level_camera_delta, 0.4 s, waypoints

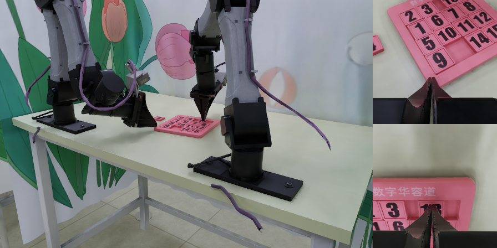R 57 269 943, 11 97 22, 89 0 -45, 0. L -98 268 869, 80 24 54, 56 2 -83, 0. Camera 295, 0 30 95, 100 0 0

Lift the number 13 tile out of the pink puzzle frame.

R497483494502499500500 L492527492496510514500
